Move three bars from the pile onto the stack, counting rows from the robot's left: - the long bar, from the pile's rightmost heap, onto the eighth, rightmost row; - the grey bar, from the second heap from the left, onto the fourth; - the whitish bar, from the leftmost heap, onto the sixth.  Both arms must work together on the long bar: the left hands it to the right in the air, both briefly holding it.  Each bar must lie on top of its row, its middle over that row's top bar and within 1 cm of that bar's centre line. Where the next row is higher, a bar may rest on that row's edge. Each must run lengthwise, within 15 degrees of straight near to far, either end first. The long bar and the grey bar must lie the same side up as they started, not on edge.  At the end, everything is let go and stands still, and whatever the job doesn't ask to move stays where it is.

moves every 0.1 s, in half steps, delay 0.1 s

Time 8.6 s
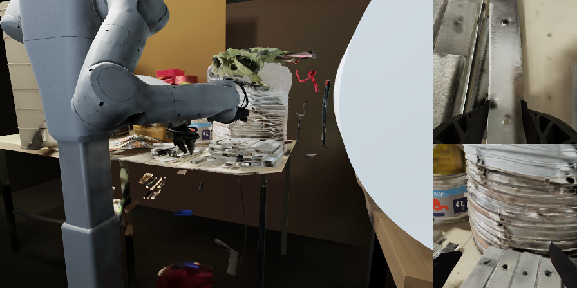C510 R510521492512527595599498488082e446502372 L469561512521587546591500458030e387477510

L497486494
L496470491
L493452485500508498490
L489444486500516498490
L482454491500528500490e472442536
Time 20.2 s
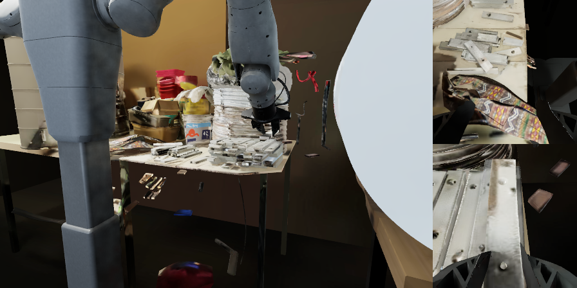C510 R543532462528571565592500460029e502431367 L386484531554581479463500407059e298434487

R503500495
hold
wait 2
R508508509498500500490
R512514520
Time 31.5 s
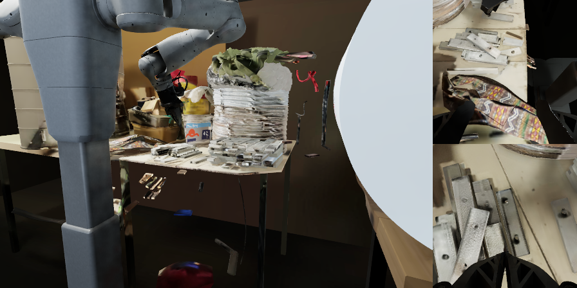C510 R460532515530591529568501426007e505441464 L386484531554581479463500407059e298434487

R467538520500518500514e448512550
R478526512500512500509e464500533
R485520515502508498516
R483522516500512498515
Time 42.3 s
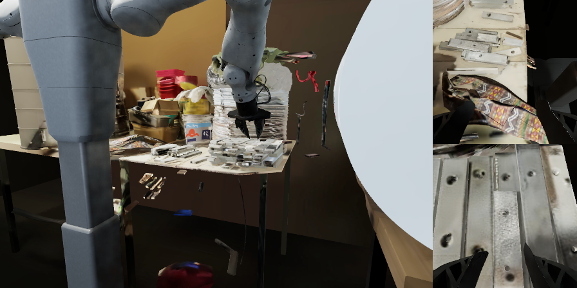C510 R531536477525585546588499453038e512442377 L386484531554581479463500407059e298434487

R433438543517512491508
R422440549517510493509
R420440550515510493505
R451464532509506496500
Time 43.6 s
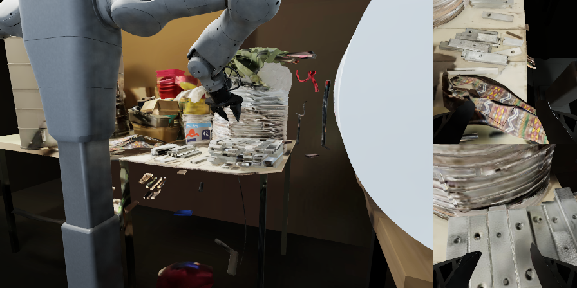C510 R514524494539575554584496446049e519447391 L386484531554581479463500407059e298434487

R475536584499496492500e520548606
R458540591499496494500e509558614
R440546593500496498500e496566617
R424546592e481572616
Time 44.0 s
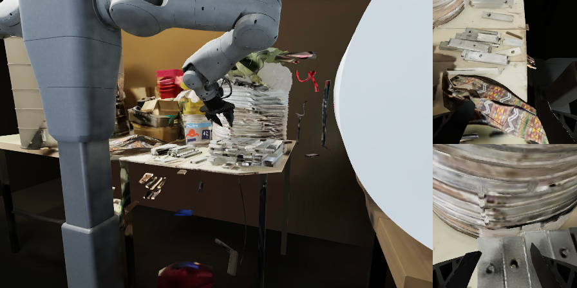C510 R508531512540574554585491448049e522457413 L386484531554581479463500407059e298434487

R408548585501498504500e466578612
R394548577499500506500e453578605
R390546566500504508500e441578595
R386540554498504511500e432572582
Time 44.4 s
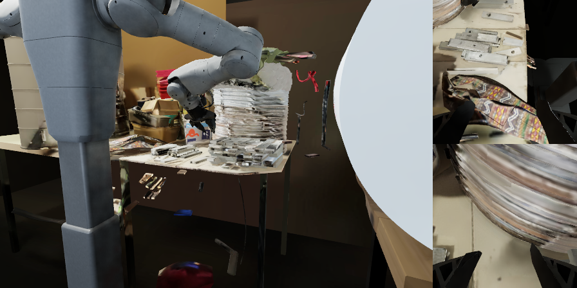C510 R491539527539575554586493449049e516471433 L386484531554581479463500407059e298434487

R389536539496504511500e431564568
R400530529496506511500e433554555
R414524518498506509500e441544542
R437516512497504507500e454530527
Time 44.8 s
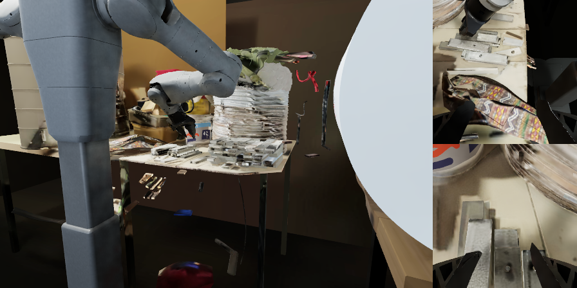C510 R467546536535578552584499446049e502484448 L386484531554581479463500407059e298434487

R462510505e472518515
R488504502e489506506
hold
hold
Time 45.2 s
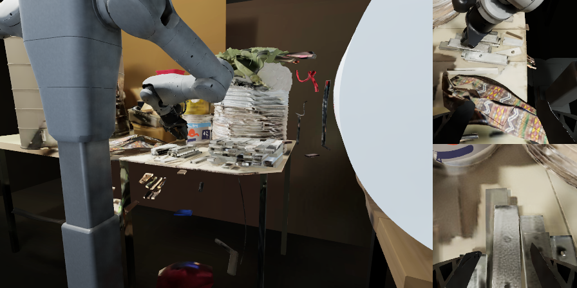C510 R460548537533580550583500445049e496488452 L386484531554581479463500407059e298434487

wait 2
R506506509
R511512516
R514514522
R516512521
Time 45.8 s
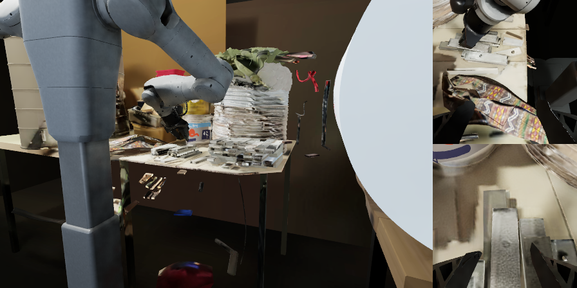C510 R462550539533580550583500445049e496488452 L386484531554581479463500407059e298434487

R516512521500500500495
R514512522500500500495e501484516
R512512522500500500494e501484516
R514508522
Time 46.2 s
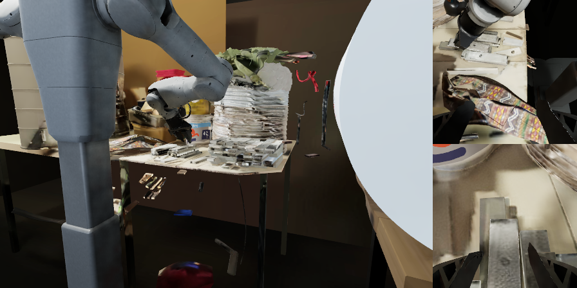C510 R465553543533580550583500444045e496487454 L386484531554581479463500407059e298434487

R509508515
R503510506
R498512502
R498516500
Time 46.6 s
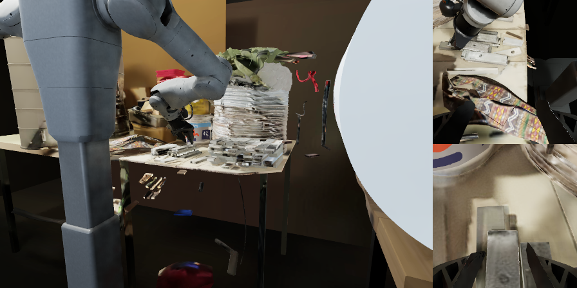C510 R467555546534580550583499444042e496486455 L386484531554581479463500407059e298434487

R498514500
R498512498e501494506
R498512500e501492506
R498506502500500500460
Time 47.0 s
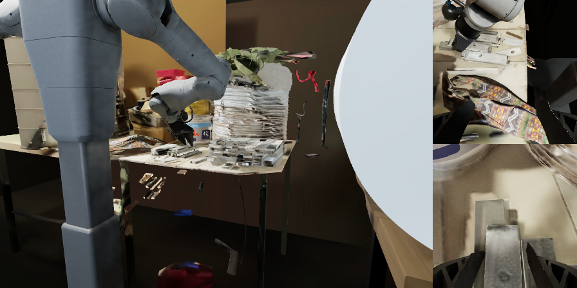C510 R466557545534580550583500444042e495486455 L386484531554581479463500407059e298434487

R498502502500500500460
R498500500500500502472
R498500500500500502472
R498500500500500500472
hold
R498488500
R500474500
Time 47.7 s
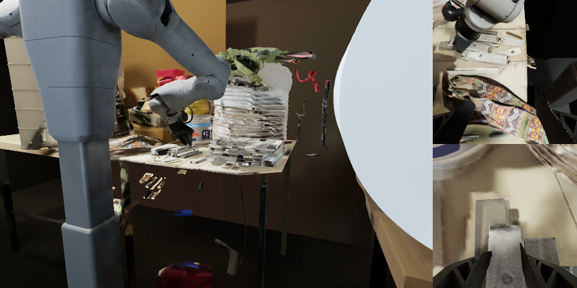C510 R466558545534580550583500444029e496485455 L386484531554581479463500407059e298434487

R510452488502496500490
R521436474504492499490
R536432453506488497490
R541432439507486497490
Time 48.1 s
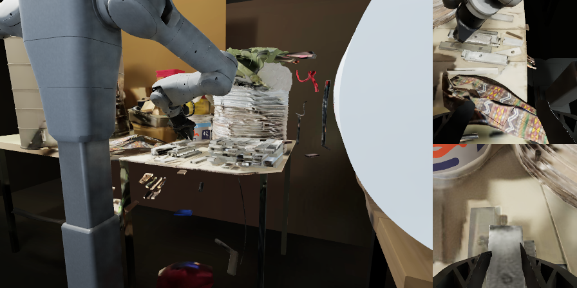C510 R469549541532579552585500447029e502481451 L386484531554581479463500407059e298434487

R548434432507484497490
R544434431507484497490e567438414
R544432431509484496490e558432408
R542432433509484496490
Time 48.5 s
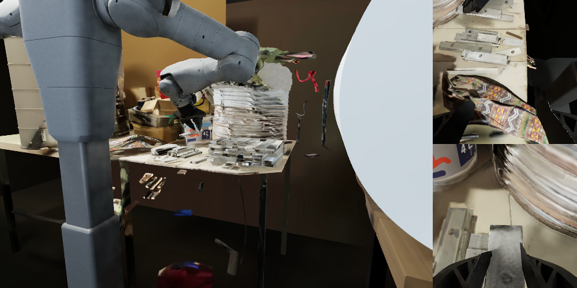C510 R479536527528576559590500457029e515472435 L386484531554581479463500407059e298434487

R527460460504490497490
R506486489
R496496501
hold
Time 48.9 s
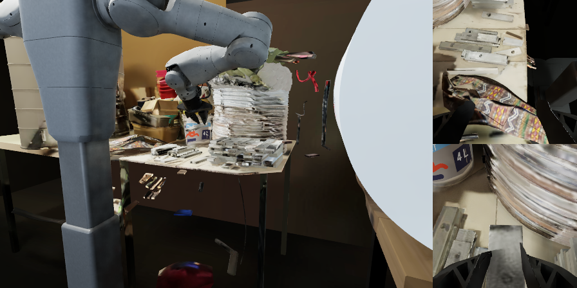C510 R483529520526574562592500462029e520464424 L386484531554581479463500407059e298434487

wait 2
R512500498e502492491
R545502489499498494490e509474472
R589506473498500488490e514452444
R624506454496502489490e513438418
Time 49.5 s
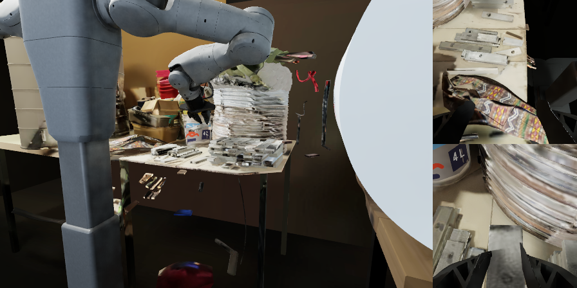C510 R489529519526574562593498463029e521461419 L386484531554581479463500407059e298434487

R640510431493506493490e505436395
R639510415493510497490e490444384
R615514407495512505490e478460384
R584516409498512511490e470474396
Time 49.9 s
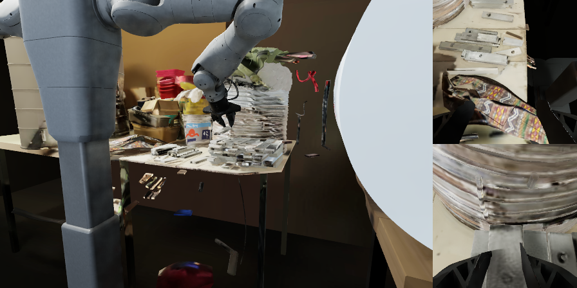C510 R514531505530575558592494460029e521450400 L386484531554581479463500407059e298434487

R557518424498510511490e470488418
R530514452500506508490e478500447
R512500486e490504478
R506498497
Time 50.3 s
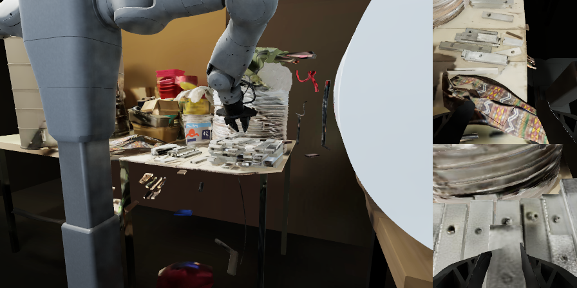C510 R523534492528578556590500456029e517447385 L386484531554581479463500407059e298434487

hold
hold
hold
R505506507
R512508518498500500490
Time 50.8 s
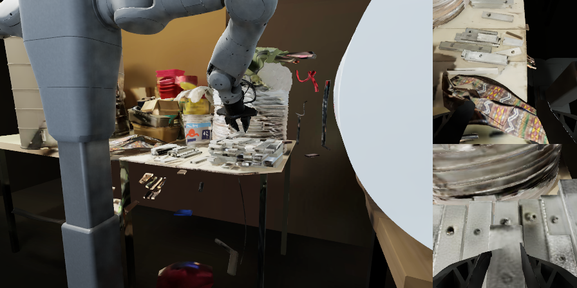C510 R524534493528578556590500455029e516447385 L386484531554581479463500407059e298434487

R513510524
R513508526498500500490
R513506526
R513506526498500500490
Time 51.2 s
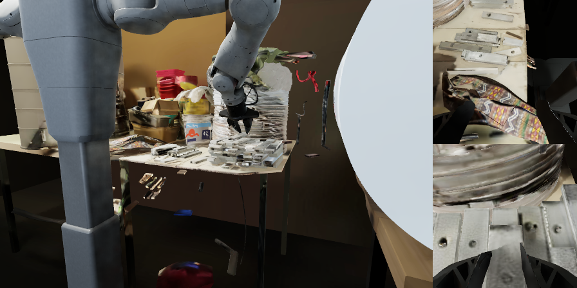C510 R526536497528579555589500455029e519448390 L386484531554581479463500407059e298434487

R513506524
R510506522498500502490
R507504517
R506506509
